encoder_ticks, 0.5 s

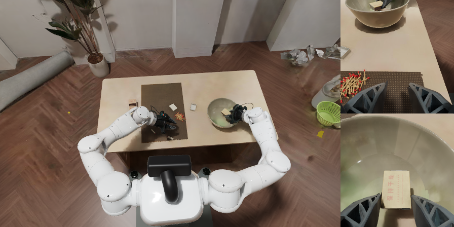R joints -44 -25 29 -62 42 13 42, 537 -395 66, 54 38 -75, 67 -74 11, 37. L joints 28 -53 -5 -80 -45 13 -42, 449 -33 97, 4 -78 -62, -100 -5 0, 26. Camera -118 -1 1262, 49 -1 -87, -3 -100 -1
1550,1758,2378,1337,2522,2196,2523,37,2365,1443,1996,1142,1541,2192,1575,26

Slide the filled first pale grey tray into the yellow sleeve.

1528,1726,2370,1374,2507,2148,2485,35,2365,1443,1996,1142,1541,2192,1575,25
